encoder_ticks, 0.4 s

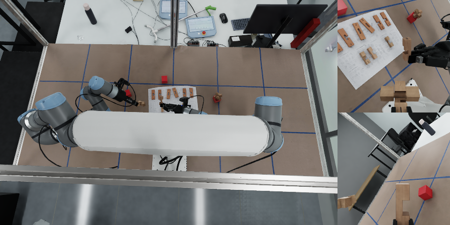R joints 10 -64 101 -13 77 63, 306 62 280, 37 88 -29, 47 -45 -76, 18. L joints -47 -92 -138 -120 -140 -52, 273 234 386, -9 -59 -80, -50 -67 55, 18. Camera -181 -4 1635, 30 1 -95, 3 -100 -1
2165,1325,3202,1901,2920,2765,18,1516,1005,480,687,458,1459,18

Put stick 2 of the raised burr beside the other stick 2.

2198,1384,3170,1611,2994,2802,0,1516,1005,480,687,458,1459,0
